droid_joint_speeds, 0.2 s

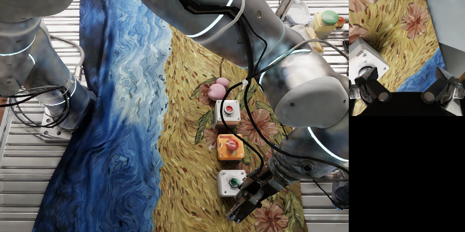R joints -15 -38 7 93 -29 16 40, 506 -324 132, -42 -34 -84, -47 -71 53, 94. Camera 366 -352 842, -2 37 -93, 100 1 -2

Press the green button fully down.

[-0.01, -0.12, -0.02, -0.32, 0.36, -0.25, -0.93, 0.00]
